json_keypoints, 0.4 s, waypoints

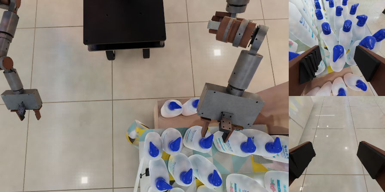R 659 -473 -94, 72 -1 -69, -1 -100 0, 72. L 784 287 278, 74 -22 -64, -29 -96 -1, 55. Base. Camera 770 81 861, -19 1 -98, 6 100 0
{"right": {"points": [572.3, -471.8, -10.8, 659.8, -426.8, -93.6, 658.4, -518.7, -93.9]}, "left": {"points": [695.8, 313.2, 354.8, 773.2, 250.9, 277.6, 795.0, 323.0, 278.1]}, "base": [0.0, 0.0, 0.000]}

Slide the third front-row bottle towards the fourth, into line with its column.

{"right": {"points": [572.4, -471.7, -10.8, 659.7, -426.6, -93.6, 658.3, -518.6, -94.0]}, "left": {"points": [723.0, 305.1, 305.8, 800.5, 241.6, 229.6, 822.4, 314.8, 229.2]}, "base": [-0.1, 0.1, 0.001]}
